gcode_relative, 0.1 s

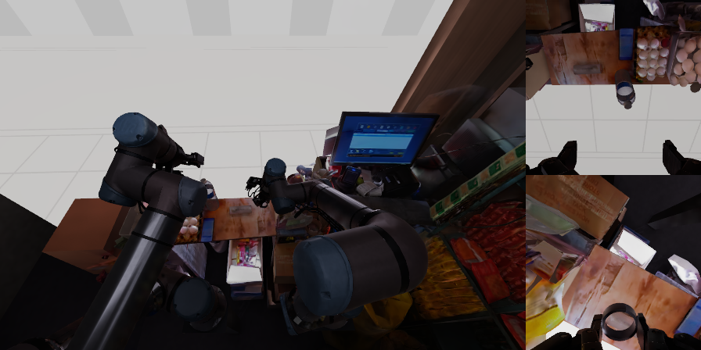R 415 13 302, 13 13 -98, -54 84 4, 38. L 380 293 614, 48 -2 -88, 0 100 -2, 87. Camera -118 37 1161, 64 -2 -77, -2 -100 1

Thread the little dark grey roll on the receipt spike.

T1 G91 G1 X-9.3 Y-13.2 Z17.6 A1.6 B-1.6 C-2.0 S0.0
